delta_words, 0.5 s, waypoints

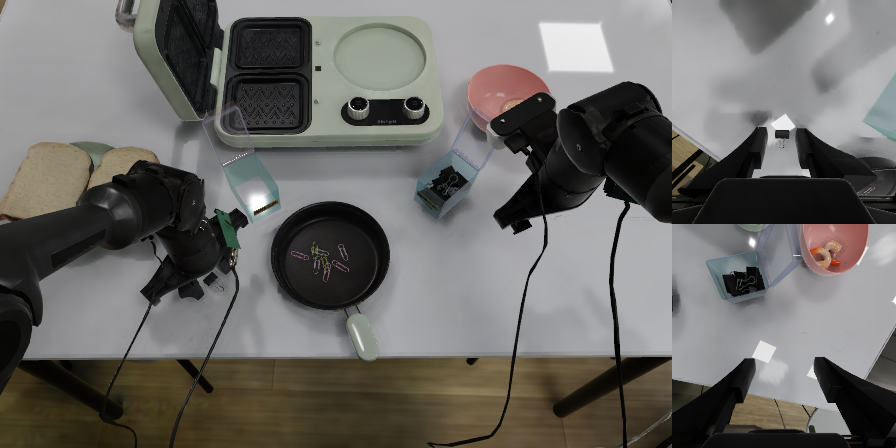R 258 550 323, 15 96 23, 87 -24 43, 70. L -174 666 272, -1 100 -1, 66 1 75, 33. Camera 680, 0 88 47, 100 0 0

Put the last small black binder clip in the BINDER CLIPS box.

R right 53 up 3 near 52 cw 11 tipleft 7 open 1 L down 2 tipaway 0 open 1
